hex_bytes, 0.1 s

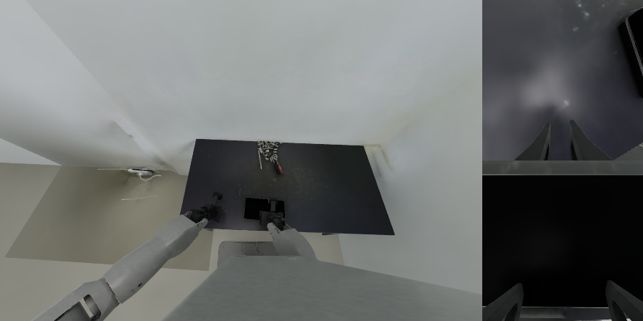R 146 911 135, 2 95 32, 100 1 -8, 70. L -119 904 170, 34 88 34, 89 -19 -41, 16. Base. Head 0 63. Camera 976, -1 89 46, 100 1 0

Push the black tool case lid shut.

7F97FE818800800800379800800800800800800D21800800800800800
